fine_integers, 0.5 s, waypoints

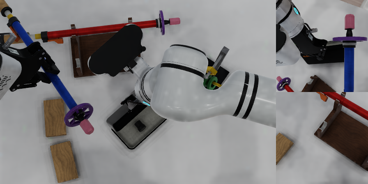R 368 -13 84, 21 14 -97, 54 -84 0, 0. L 399 137 202, 0 -50 -86, -50 75 -43, 15. Camera 152 22 924, 25 -4 -97, -16 -99 0
36805,-1282,8350,-29189,-8648,-3802,0,39910,13738,20200,7571,-28074,7559,1475

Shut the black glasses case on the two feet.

34295,-2945,6891,-29193,-8566,-3797,0,39919,13811,20190,7547,-28089,7566,0
